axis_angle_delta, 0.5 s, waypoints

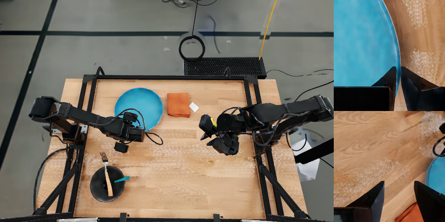R -63 -141 235, -12 59 -80, 46 75 48, 32. L 34 200 56, 35 -7 -93, -90 26 -36, 4. Camera -289 10 1029, 41 1 -91, 1 -100 0

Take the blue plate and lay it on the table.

right position: 0.0 0.0 0.0; gripper: 3.2
left position: 0.0 0.0 -1.8; rotation: -0.02 0.35 0.94 0.1; gripper: 0.0
